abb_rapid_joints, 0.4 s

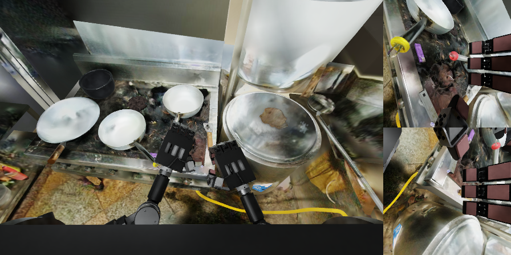R joints 108 -82 -153 -86 -90 42 103, 454 -89 131, 33 90 -28, 91 -38 -15, 38, tips -24 92 160, -33 129 158, -38 152 135, -35 170 109. L joints 62 95 153 73 91 -42 94, 530 39 165, 40 -78 -48, -92 -38 -14, 50, tips -24 -98 158, -28 -147 162, -34 -171 140, -33 -188 111. Torso joints 14. Base. Camera 115 0 871, 59 1 -81, 0 -100 -1
T_ROB_R: MoveAbsJ [108.4,-82.1,-152.7,-85.9,-89.8,42.0,103.3], vmax, fine, tool0;
T_ROB_R: g_MoveTo 38.4;
T_ROB_R: Set_thumb [-24.2,92.2,159.9];
T_ROB_R: Set_index [-33.1,129.3,157.7];
T_ROB_R: Set_middle [-37.6,152.0,135.3];
T_ROB_R: Set_ring [-35.0,170.3,108.6];
T_ROB_L: MoveAbsJ [62.4,94.8,153.1,72.9,91.0,-41.6,94.5], vmax, fine, tool0;
T_ROB_L: g_MoveTo 49.8;
T_ROB_L: Set_thumb [-23.7,-97.8,157.9];
T_ROB_L: Set_index [-27.6,-147.5,162.2];
T_ROB_L: Set_middle [-34.3,-170.8,139.8];
T_ROB_L: Set_ring [-33.4,-187.8,111.3];
Set_torso [14.3];
Set_base [0.0,0.0,0.0];

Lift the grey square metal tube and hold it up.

T_ROB_R: g_MoveTo 38.0;
T_ROB_R: Set_thumb [-24.5,92.1,160.1];
T_ROB_R: Set_index [-33.2,129.0,157.5];
T_ROB_R: Set_middle [-37.8,151.4,134.8];
T_ROB_R: Set_ring [-35.0,170.2,108.5];
T_ROB_L: g_MoveTo 49.6;
T_ROB_L: Set_thumb [-24.0,-97.7,158.0];
T_ROB_L: Set_index [-27.3,-148.1,162.7];
T_ROB_L: Set_middle [-34.1,-171.2,140.0];
T_ROB_L: Set_ring [-33.7,-187.3,111.0];
Set_base [17.4,-2.0,0.0];
